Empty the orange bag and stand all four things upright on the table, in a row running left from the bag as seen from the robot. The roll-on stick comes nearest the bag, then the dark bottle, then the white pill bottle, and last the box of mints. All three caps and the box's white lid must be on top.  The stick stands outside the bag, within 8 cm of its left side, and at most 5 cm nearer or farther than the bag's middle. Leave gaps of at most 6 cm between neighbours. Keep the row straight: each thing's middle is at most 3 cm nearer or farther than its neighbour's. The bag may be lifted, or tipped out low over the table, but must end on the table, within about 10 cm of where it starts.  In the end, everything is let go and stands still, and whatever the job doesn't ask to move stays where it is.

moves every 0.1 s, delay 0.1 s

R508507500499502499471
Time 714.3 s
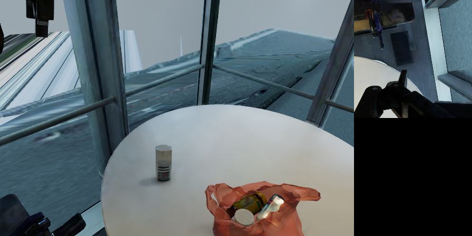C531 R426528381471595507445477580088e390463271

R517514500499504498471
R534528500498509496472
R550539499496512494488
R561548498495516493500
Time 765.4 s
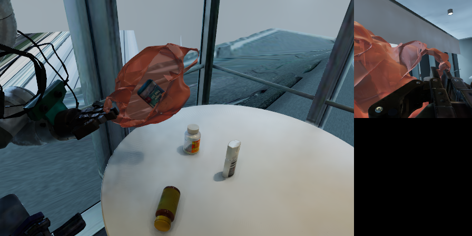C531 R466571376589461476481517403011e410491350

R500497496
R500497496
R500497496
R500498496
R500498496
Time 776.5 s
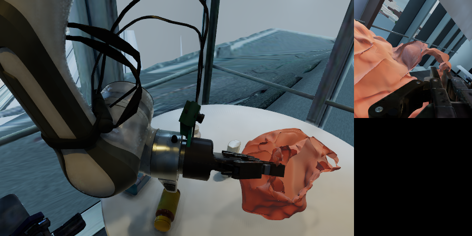C531 R550570331599499488489445417011e432468305

R520510524468493492490
R518509521470494492490
R515513516474495493490
R513516513477496494490
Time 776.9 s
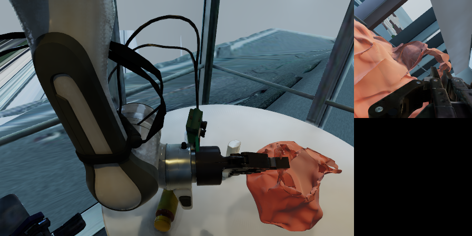C531 R556572338599487498489423438011e441474312

R506524508485498498520
R501530505491499501520
R492529505496500506520
R486526505499500510509
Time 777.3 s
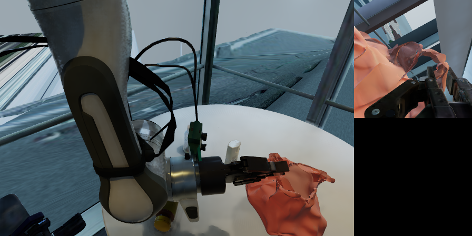C531 R558580342599485504489415449026e446479317

R481523504501500513500
R477520503503501515500e482487498
R474518501504502516500e480485495
R470516499505503516500
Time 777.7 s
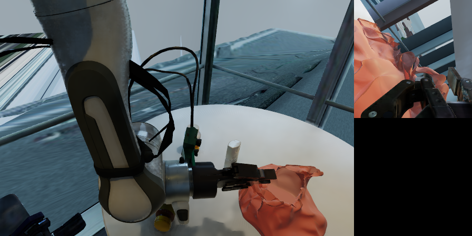C531 R554590346600498507502414449030e446480319

R468515497505503516500
R467515495505504516500
R467515494505504516500
R467515496505504516500
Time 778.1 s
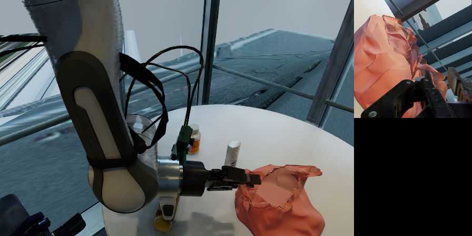C531 R548596348599511507513416447030e444478319

R470512496505503515500
R472510496505503514500
R478504493504504510500
R483499491503504506500
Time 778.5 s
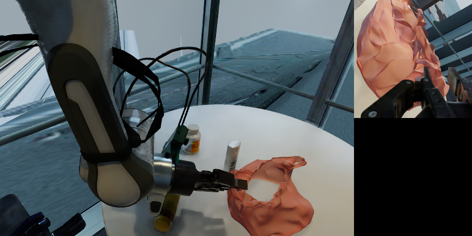C531 R542602350597523508524420445030e442477317

R487496491503504504500
R488496491503504503500
R489496491502504503500
R489496491502504503500
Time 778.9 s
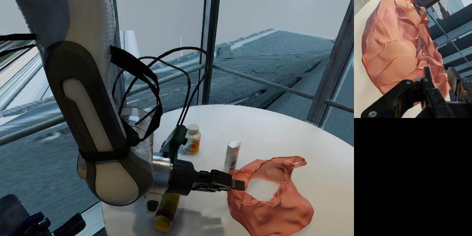C531 R541602350596525508525421444030e441476317

R490495492502503502500
R493494495
R496496497
R499498499
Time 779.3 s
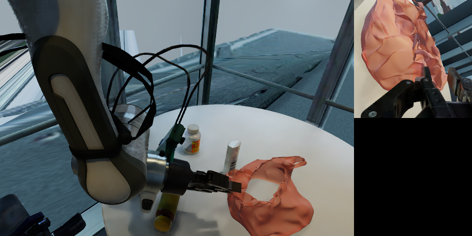C531 R538601347596527506525423442030e439474315

hold
R502503501
R502503501
R502503501
R502503501
R502503501
R502503501
R502503501
R502503501
R502503501
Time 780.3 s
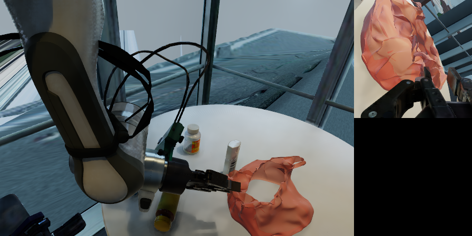C531 R538600347596527506525423442030e438473314

R502502501
R502501502
R502500501
hold
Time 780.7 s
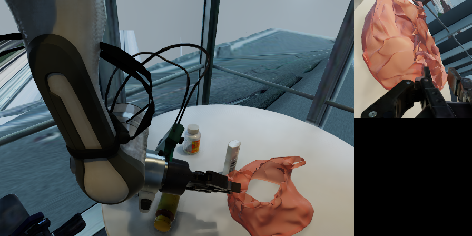C531 R538601347596528505526423442030e439474315

hold
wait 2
R499500500500504500500
R499500500500508500500
R498501501499510500500
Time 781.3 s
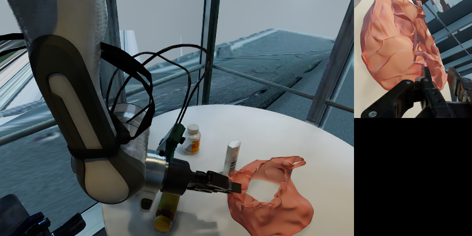C531 R539601347596528503524423441030e439474315

R498502504498511500500
R499503504497510500500
R500503503497508500500
R501502502497505500470
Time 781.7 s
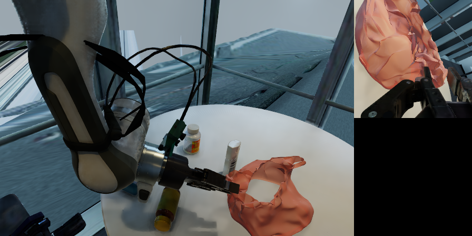C531 R538602347596528492517424437030e439475318

R501501500497502500470
R501500499497501500472
R499501500497500501484
R499502500497500501484
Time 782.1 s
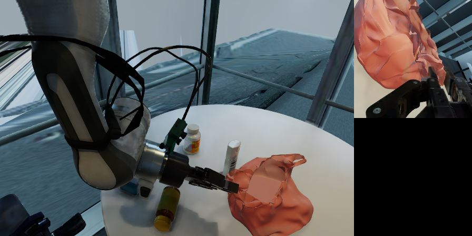C531 R538601347596527490514424437017e439476319

R499502500497500501484
R499501499498503501490
R499501498499506501490
R500501497500508501490
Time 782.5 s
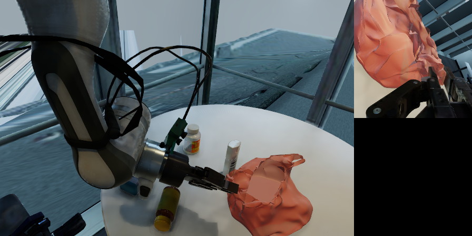C531 R538602347595527487514423438016e439476319

R500500497500509500490
R501501497500508500490
R501501497500507499490
R502501498499505499490
